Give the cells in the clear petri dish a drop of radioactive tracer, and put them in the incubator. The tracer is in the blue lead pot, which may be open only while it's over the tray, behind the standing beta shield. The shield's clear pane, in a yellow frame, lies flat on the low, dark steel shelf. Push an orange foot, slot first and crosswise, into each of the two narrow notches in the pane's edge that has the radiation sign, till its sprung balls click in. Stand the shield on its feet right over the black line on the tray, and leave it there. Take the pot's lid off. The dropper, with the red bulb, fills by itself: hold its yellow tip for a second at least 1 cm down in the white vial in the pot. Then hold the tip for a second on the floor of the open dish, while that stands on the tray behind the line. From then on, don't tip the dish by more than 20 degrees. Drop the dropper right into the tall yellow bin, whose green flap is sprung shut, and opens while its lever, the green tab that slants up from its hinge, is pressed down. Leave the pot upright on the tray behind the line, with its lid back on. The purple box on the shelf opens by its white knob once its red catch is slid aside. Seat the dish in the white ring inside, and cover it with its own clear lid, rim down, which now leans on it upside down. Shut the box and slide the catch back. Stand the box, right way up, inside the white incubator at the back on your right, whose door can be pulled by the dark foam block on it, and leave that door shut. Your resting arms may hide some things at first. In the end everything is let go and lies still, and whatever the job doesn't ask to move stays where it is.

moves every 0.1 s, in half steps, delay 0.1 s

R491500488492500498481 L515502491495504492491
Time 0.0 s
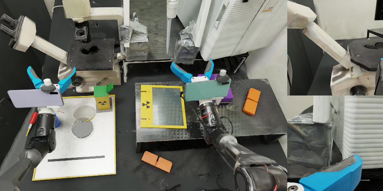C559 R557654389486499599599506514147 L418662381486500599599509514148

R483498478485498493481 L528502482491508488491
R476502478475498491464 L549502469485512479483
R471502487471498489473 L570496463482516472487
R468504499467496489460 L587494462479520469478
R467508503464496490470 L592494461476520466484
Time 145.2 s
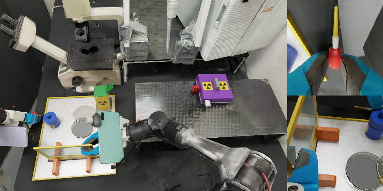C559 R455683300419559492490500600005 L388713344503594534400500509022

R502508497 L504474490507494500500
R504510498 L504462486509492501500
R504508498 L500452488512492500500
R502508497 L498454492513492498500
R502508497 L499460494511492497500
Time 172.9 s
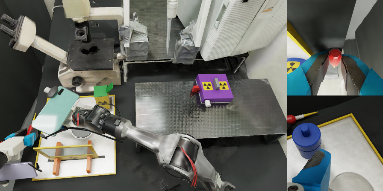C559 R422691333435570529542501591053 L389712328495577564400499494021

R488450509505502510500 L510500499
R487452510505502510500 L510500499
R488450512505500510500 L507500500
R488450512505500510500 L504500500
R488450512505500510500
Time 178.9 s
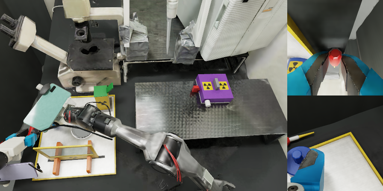C559 R411693339430564532542501591031 L391711328497577564400501494021

R492468505503502507500 L487398513506496506500
R494468506503502507500 L480380514512490512500
R494468506501502506500 L477370514514488516500
R492468505503500507500 L477366514517484518500
R492468505503500507500 L476364513519484519500
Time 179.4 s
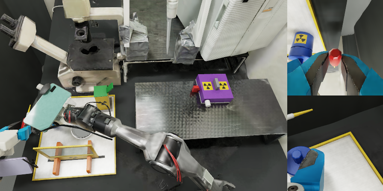C559 R411693339430564532542501591031 L391692329492574567400497492021

R492468505503500507500 L477378511520484517500
R494468506503500507500 L477392511517486515500
R494468506503500507500 L480418509513490513500
R494468506503500507500 L480434509511492509500
R492468505503500507500 L484454507499522539500
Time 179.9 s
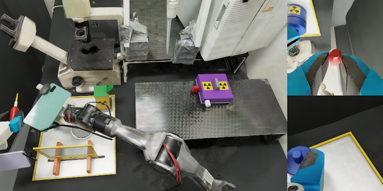C559 R411693339430564532542501591031 L389675331482568571402490484021

R492468505503500507500 L487466506489550568500
R494470506503500507500 L487470506480572593500
R494470506503500507500 L482470506479578602500
R494470506503500507500 L477466507480578605500
R492470505503500507500 L474466508480578605500
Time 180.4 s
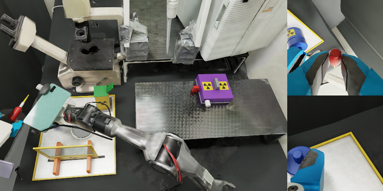C559 R411693339430564531542501591031 L390674331482568571419449528021

R492470505503500507500 L475466510479580602500
R492470505503502507500 L475466510479580602500
R494470506503502507500 L477470511480578601500
R494470506503502507500 L478476512479578600500
R494470506503500507500 L478478512479578600500
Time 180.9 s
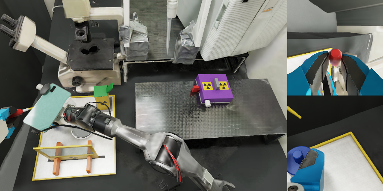C559 R411693339430564531542502591031 L390672330481567572497426568021

R494470506503500507500 L477478511478578601500
R494470506504500505500 L477478511478578601500
R494470506503500507500 L478478512476578600500
R494470506503500507500 L483478513477580599500
R496470507503500507500 L484478514477580599500
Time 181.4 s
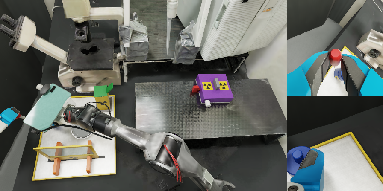C559 R411693339430564531542501591031 L388672330479567572576465555021

R494470506503500507500 L487480510486554569500
R494470506503500507500 L489484510494528536500
R494470506503502507500 L489484510502508513500
R494470506503502507500 L491484511
R494470506503502507500 L489484510
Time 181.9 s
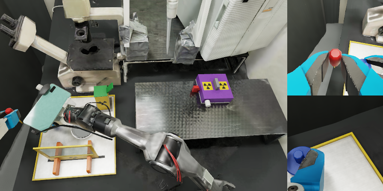C559 R411693338430564531542501591031 L388671331479566572596499529021

R496470507504500505500 L488484509
R496470507504500505500 L488484509
R495470509504500505500 L488484509
R496470507504500505500 L489486507
R496470507504500505500 L490488505
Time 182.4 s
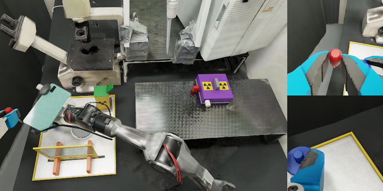C559 R411693339430564531542502591031 L388671331479566573596499529021

R494470506504500505500 L490490505
R494470506504500505500 L490490505
R496470507504500505500 L490490505
R495470509504502505500 L490492505
R495470509504502505500 L490492505
R496470507503500507500 L491492504
R494470506503500507500 L491490504
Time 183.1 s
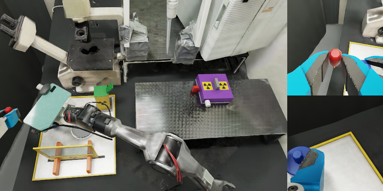C559 R411693339430564532542502591031 L388670331479565573596499528021

R494470506504500505500 L490490505
R494470506503500507500 L490492505
R494470506503500507500 L491490504
R494470506503500507469 L491490504
R494470506503500507469 L491490504
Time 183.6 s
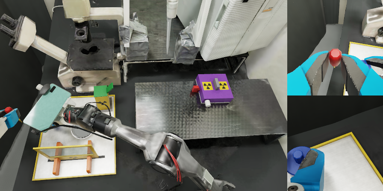C559 R411693339430564531542501591031 L388670331479565573596499528021

R494470506503502507484 L491490504
R494470506503502507487 L491492504
R494470506503502507487 L491492504
R496470507503500507487 L493494503
R496468507504500505490 L493494503
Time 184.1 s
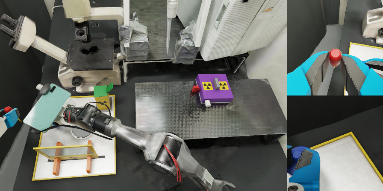C559 R411693339430564531542502591014 L388670332479565573596499529021

R496464507504500505490 L493496503
R494464506503502507490 L494496501
R494464506503502507490 L494496501
R496464507503502507490 L494496501
R496464507504500505490 L494498501
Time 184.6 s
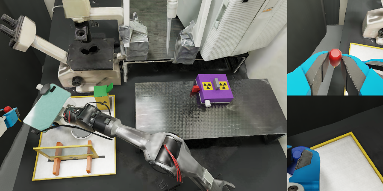C559 R411693339430564531542502591014 L387670332479565573596499529021

R496466507504500505490 L494498501
R496466507504500505490 L494496501
R496464507503500507490 L494498501
R496464507503500507490 L494498501
R494464506504500505490 L494498501
R494464506503500507490 L494498501
R494464506503502507490 L494498501
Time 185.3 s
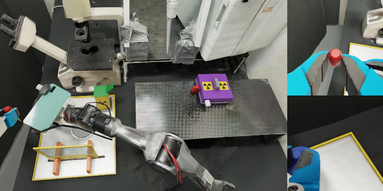C559 R411693339430564531542501591014 L387670332478565573596499529021

R494464506503502507490 L494498501
R494464506503502507490 L496498502
R495464509503500507490 L497498501
R495464509504500505490 L497498501
R494464506503500507490 L497498501
R492464505503500507490 L496498502
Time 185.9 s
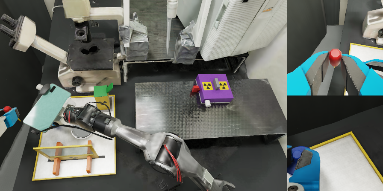C559 R411693339430565531542501591014 L387670332478565573596499529021

R494464506503500507490 L496498502
R492464505503500507490
R492466505503500507490
R492464505503502507490
R492464505503502507490
R494464506503502507490
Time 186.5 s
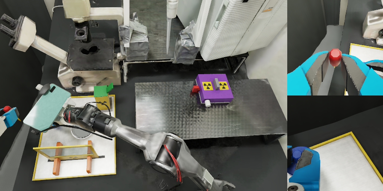C559 R411693339430565531542501591014 L387669332478564573596499529021

R493464507503500507490
R493464507503500507490
R493464507503500507490
R495468504
R498476499501500503490
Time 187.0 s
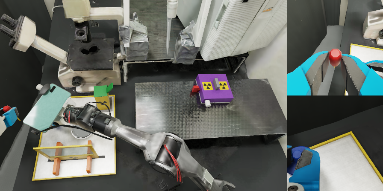C559 R411693339430565531542501591014 L387669332478564573596500529021

R499478497500500500490
R500478500
R499478502
R498478503
R498478503
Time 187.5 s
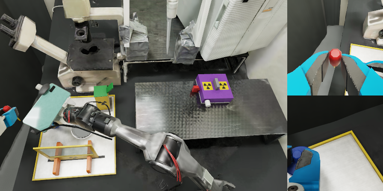C559 R411693338431566531542501591014 L387669332478564573596500529021

R498478503
R498478503
R498478503
R498478503
R498478503
R496480502
R496482502
R495482504
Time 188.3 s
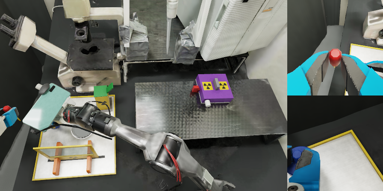C559 R411693338432566531542501591014 L387669332478564573596500529021

R495482504
R495482504
R495482504
R495482504
R495482504
R496482502
R496484502
R496484502
R495484504
R495484504
R496486502
R496486502
R496486502
R496486502
R496486502
R496488502
R496490502
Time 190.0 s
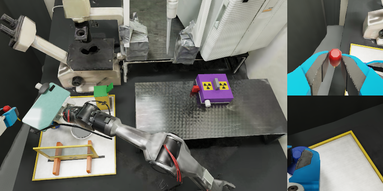C559 R411692338431566531542501591014 L387669332478564573596500529021

R496492502
R496492502
R496492502
R496492502
R496494502
R496494502
R497494501
R497496501
R499496502
R497496501
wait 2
R499478502
R500458500
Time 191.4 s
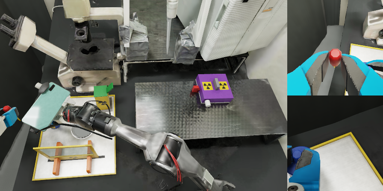C559 R411691338431565531542501591014 L387669332478564573596500529021

R512446503
R527444505498500499490
R544446490498496496490
R555450475499492494490
R552464473500492496490
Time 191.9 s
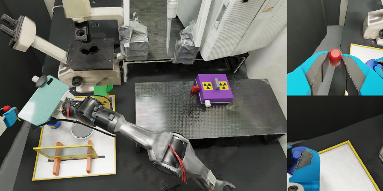C559 R414678337430564531541501591014 L387669332478564573596500529021

R551474463500490496490 L516502505
R552478457501490494490 L531504510500502500500
R547480458500490496490 L536506510
R548472457500490496490 L546508509500504500500
R552468450502488497490 L554508512500506500500
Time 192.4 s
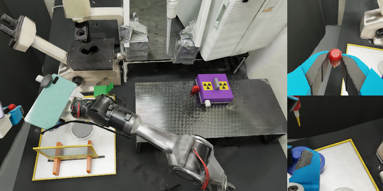C559 R423668330428564528535498594014 L391670334479565573596500528021

R547478454500490496490 L549504509
R541484457500490496490 L552504511501504498500
R535492463500492496490 L552504511503504499500
R530500467499492494490 L546504509
R521508473499494494490 L538504507502502501500
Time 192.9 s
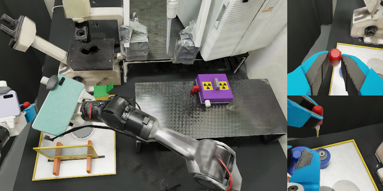C559 R431659324427563526530495595014 L403672338483565574597499523021

R514512478498496496490 L532502505
R512516481496496495490 L526502504502502501500
R509516485496496495490 L521502504
R507516485 L518502502
R507514488 L514500499
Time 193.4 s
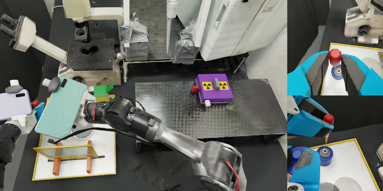C559 R434658322426563525528494596014 L409673340484565575598499522021

R506516490 L507506497
R506518490 L504510498
R505520491 L504514498500502500500
R505520491 L504512498
R504518490 L502506497
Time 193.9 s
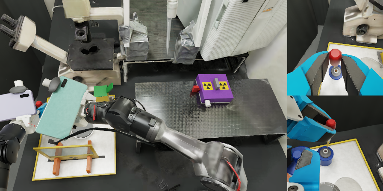C559 R434657321426563525527494596014 L411674341484565575598499522021

R504518490 L500504496
R505518491 L498502496
R505518491 L498502496
R505518491 L498502496
R505518491 L498502496
R505518491 L499502494
R505518491 L499502494
R504516493 L497502493
R501512494 L499504494
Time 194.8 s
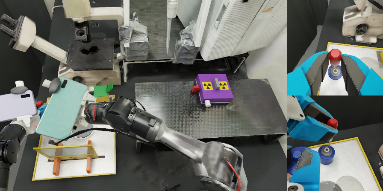C559 R434659321427564524527495596014 L411675341485565575598499521021

R499506497 L499502494
R500504500 L498502496
L496502495
L498502496
L498502496
L499502494
R498504499 L496502495
L496502495
L499504490
L506504487
L507504485
L508502484
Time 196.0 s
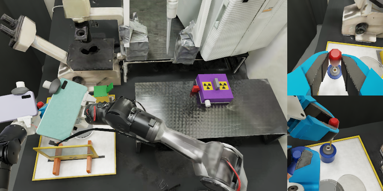C559 R434659320427564523526495596014 L412675340485565575598498521021

L504500486
L502500489
L501502491
L501502491
L501502491
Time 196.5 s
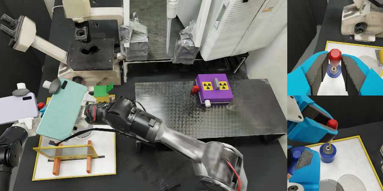C559 R434659320427564523526495596014 L413675339485565575598498521021

L501502491
L498502492
L498502492
L498500492
L498500492
L498502492
L498500492
L498500492
L498500492
L498500492
L499504490
L497508489
L496512491
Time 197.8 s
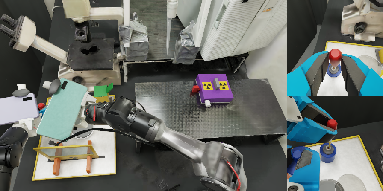C559 R434660320427564523526495596014 L413675339485565575598498521021

L494512494
L494512499
L494516499
L497518498
L497518498
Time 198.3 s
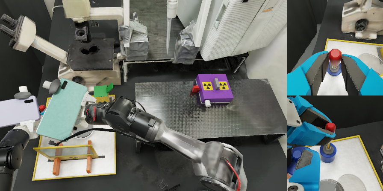C559 R434660320427564523526495596014 L413678338485565575598499521021

L497514498
L497514498
L499516497
L499514497
L498510496
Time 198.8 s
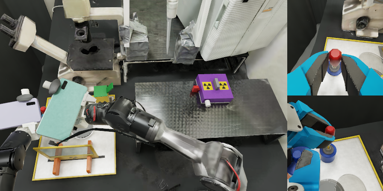C559 R434660320427564523526495596014 L413682338485565575598499521021

L496506495
L496504495
L496502495
L496502495
L498502496
hold
L498502496
L498502496
L498502496
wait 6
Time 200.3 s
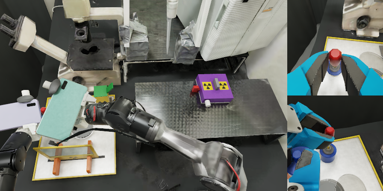C559 R434660320427564523526495596014 L413682338485564575598499521021

hold
L501482498
L501462498
L498442499
L494432499497498501500
L466448505489492498500
L439470514480486495500
